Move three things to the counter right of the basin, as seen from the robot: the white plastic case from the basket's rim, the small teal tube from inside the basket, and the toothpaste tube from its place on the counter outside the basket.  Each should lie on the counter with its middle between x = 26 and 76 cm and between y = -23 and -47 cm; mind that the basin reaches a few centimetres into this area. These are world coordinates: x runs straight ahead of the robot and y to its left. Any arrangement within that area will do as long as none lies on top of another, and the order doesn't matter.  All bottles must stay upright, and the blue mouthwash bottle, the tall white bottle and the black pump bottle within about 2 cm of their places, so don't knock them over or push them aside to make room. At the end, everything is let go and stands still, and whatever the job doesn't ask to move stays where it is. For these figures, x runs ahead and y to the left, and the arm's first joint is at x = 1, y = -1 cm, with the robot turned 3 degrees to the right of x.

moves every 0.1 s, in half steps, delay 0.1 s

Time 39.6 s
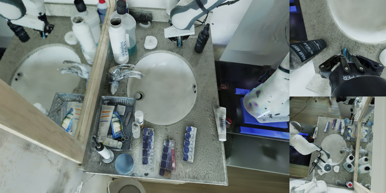C562 R550695433525597499403525507022e605558372

R500472500
R500448500
R498406500
R498372502
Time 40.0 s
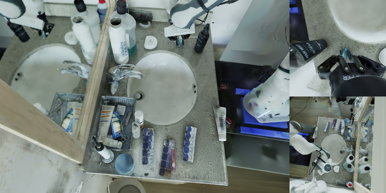C562 R550692433525597498403525507029e607557371

R496362490510498502500
R495364478520496503500
R489384445536496506500
R484404415550496506500
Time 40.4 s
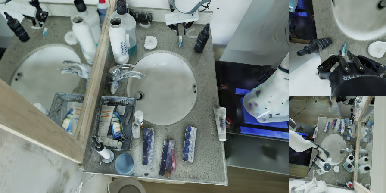C562 R548673433523597502403523507029e616552367

R494428376548496506500
R505444352544496508500
R524460339530498507511
R540470336520500507511
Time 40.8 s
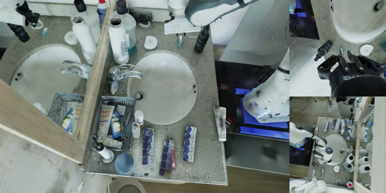C562 R544661416522595523402520509030e630547358

R550476336514500507514
R552478338512500507506
R554484336510500506511
R554490332508500506505
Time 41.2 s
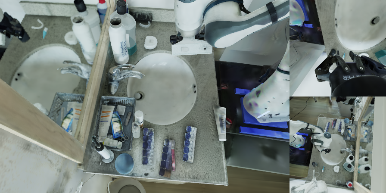C562 R548657393521593529402519509046e641545353

R556498328506502506508
R558506331506502506500
R562514333506502506506
R566522337506502506500
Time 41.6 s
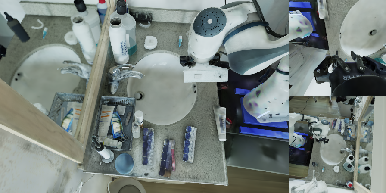C562 R556656364520592534402518508056e652546349

R569530341506504506500
R573536345506504506500
R575542349506504504500
R575546351506504504500
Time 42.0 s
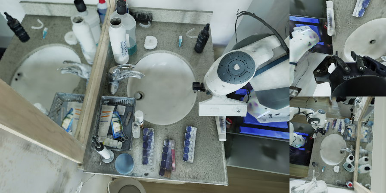C562 R566660339518591537402516508058e656546346

R568546363506504504500
R562546371506504502500
R549554396
R538560416
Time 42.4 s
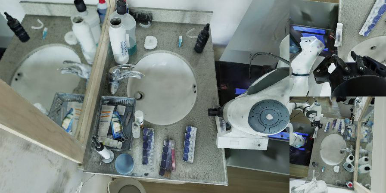C562 R576665320516590540401514508058e656546345

R521566441
R512572461
R505556474496506502500
R501540482
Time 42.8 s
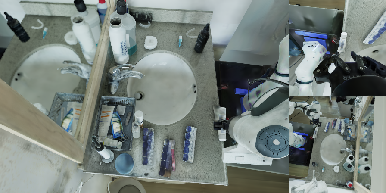C562 R582674311517589542401515509058e650546342

R497522488
R494514490
R494510490
R494510490
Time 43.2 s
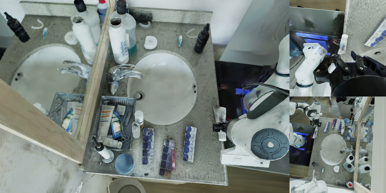C562 R582677310518589541402516510058e647546341

R496508494
R498508496
R500506498
hold
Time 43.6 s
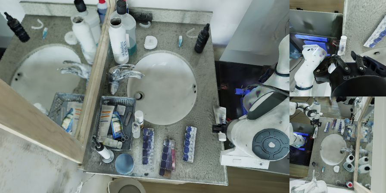C562 R582678309517590540402514511058e646546341

hold
R498498504
R498498504
R498498504
R498498504
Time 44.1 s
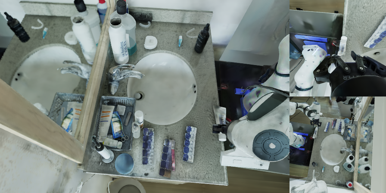C562 R582678309517590540402514510058e646546341

hold
hold
hold
hold
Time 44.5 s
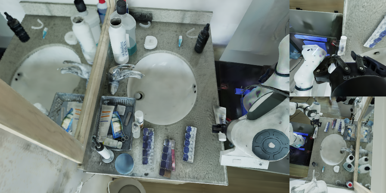C562 R581678309517590540401514510058e646545341

hold
R500518500
R498538498
R502552498
R506558498
R508558498
R506554500
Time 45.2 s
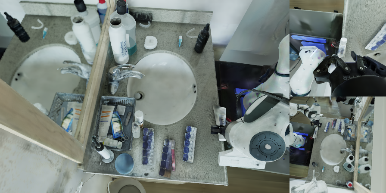C562 R582684310516590541401513510058e642546340

R504550500
R504546500
R502538500
R500532500
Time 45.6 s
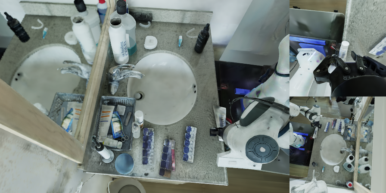C562 R583690310516590541401513509058e636546339

R498522500
R496514500
R496510500
R496506500
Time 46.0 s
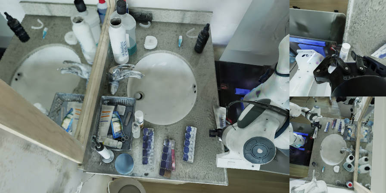C562 R584694310516590541401514510058e633546338

R496506500500502500460
R498504498500502500460
R500502498500502500460
R500502496500500500460
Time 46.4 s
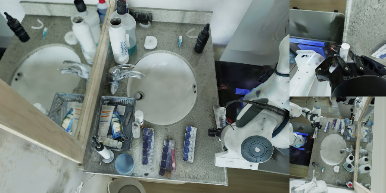C562 R583694311517590541402514511040e632547338

R500500496500500500466
R500500496500500500466
R500500498500500498466
hold
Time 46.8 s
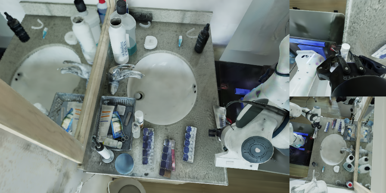C562 R583695310517590541401513511035e632547338

hold
R498474498
R498448500
R491420516
R487398529
R471392561
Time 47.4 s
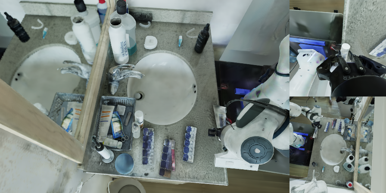C562 R582690310517589541402514511035e635546338

R458396586
R445402612
R436408629
R429410641498496500490
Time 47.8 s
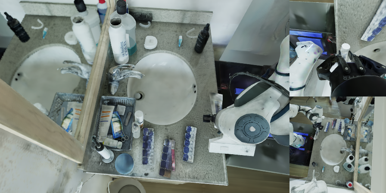C562 R575679319517589541402513512035e644545341

R427410645
R429414645
R431418645
R435430647500494496490
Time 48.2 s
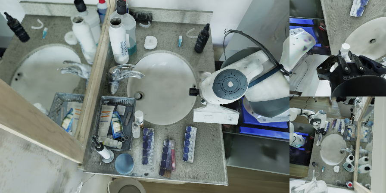C562 R561667344516590541401512512035e649545345

R437438649500494496490
R441450653498494496490
R441462653498494496490
R439476655498494496490
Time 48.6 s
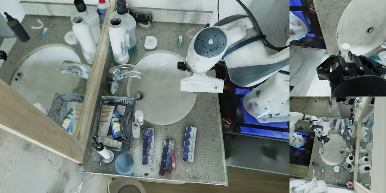C562 R551658368516589542401512511035e647545347

R435488657498494496490
R437498659498494496490
R438504661496494496490
R446516662496494498490
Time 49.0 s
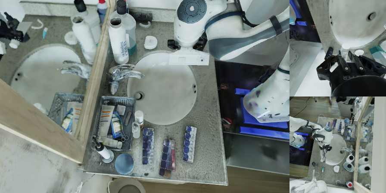C562 R543656390516589542401512510035e641545350

R454524664498494498490
R465534659498492498490
R471540651498492498490
R476538629500494498490
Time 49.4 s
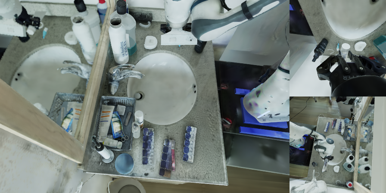C562 R538661418516590541401513510035e628547357

R477536611500494498490
R478544575500494498490
R482552549500494498490
R485568525500494498490
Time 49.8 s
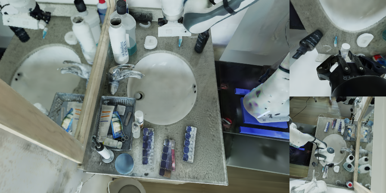C562 R536668433516590541401513510035e620549363

R487582511500494498490
R490584508
R490584506
R492572506
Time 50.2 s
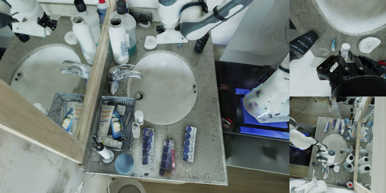C562 R536682436517590540401515507034e611554367

R492560506
R490540508
R490526508
R490508508
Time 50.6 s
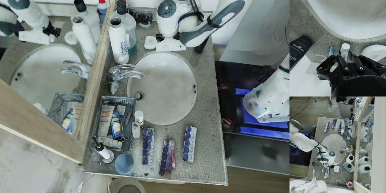C562 R536693436517590540401516507035e605557370

R490496508
R492494506
R492494506
R492494506
R492494506
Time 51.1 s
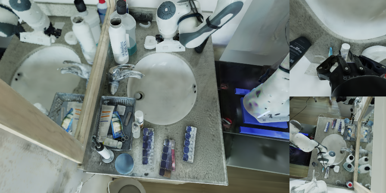C562 R535695436517590540401515507034e604558371

R492494504
R496494500
R496494498
R498494496
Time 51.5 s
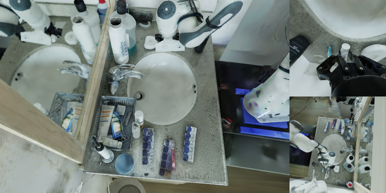C562 R535695437516590541401514507034e603558371

R500496498
R502496498
R504496500
R504496500
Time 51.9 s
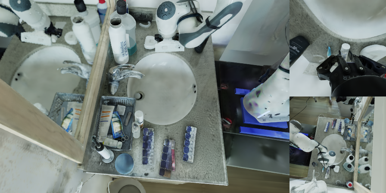C562 R534694437516590541401514507034e603558370

R504498500
R502498498
R502498498
R502498498
R502498498
R502498498
R502496498500500500516
R502496498500500500516
R502496498500500500516
R502496498500500500509
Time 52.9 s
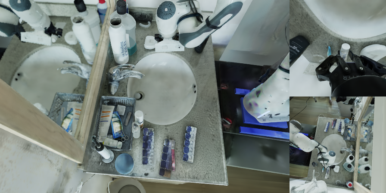C562 R534694437516590541401514507046e603558370

R504476498
R504454498
R504416496
R504386494
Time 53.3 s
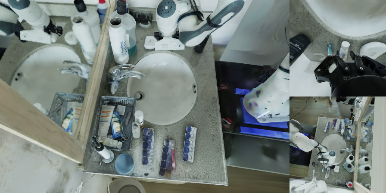C562 R534690438516589542401514508051e606557369

R505364488496498500510
R503354486494498500510
R503362484494498500524
R503376484492498500517
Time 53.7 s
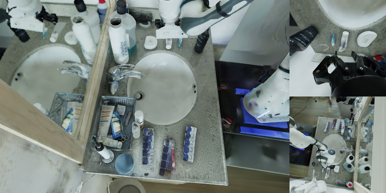C562 R534670439516588544401513508062e615551365

R501404484492498500525
R499426486492498500515
R497462488492498498507
R495486488492498498500
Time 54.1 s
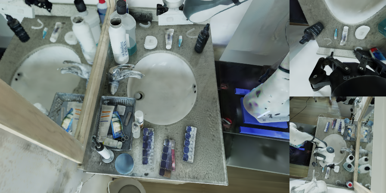C562 R535653438515588545401513508088e624548361

R492504490492498498500
R490510490490498498500
R490510492490498500500
R490510492492498500500
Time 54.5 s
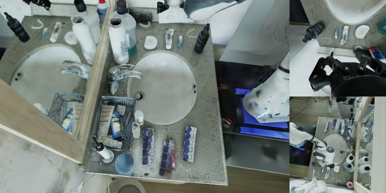C562 R536652437515588544401513508088e625548360

R490508496494500500500
R492506500
R494506502
R496504504
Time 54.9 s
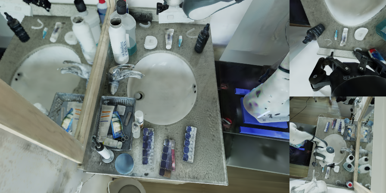C562 R535652436515590542401513507088e625548361

R498502504
hold
hold
hold
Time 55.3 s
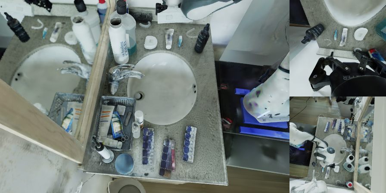C562 R534653437515590541401514507088e624548361

hold
hold
hold
hold
hold
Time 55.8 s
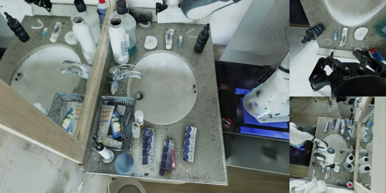C562 R534653437516590541401514507088e624548361

hold
hold
hold
hold
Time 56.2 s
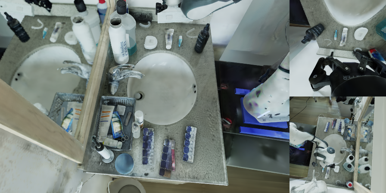C562 R534653437516590541401514507088e624548361

hold
hold
hold
hold
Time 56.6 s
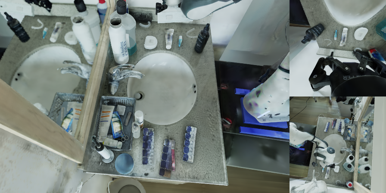C562 R534653437516590541401514507088e624548361

hold
hold
hold
hold
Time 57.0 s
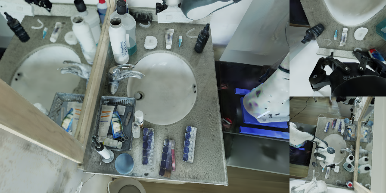C562 R534653437516590541401514507088e624548361

done
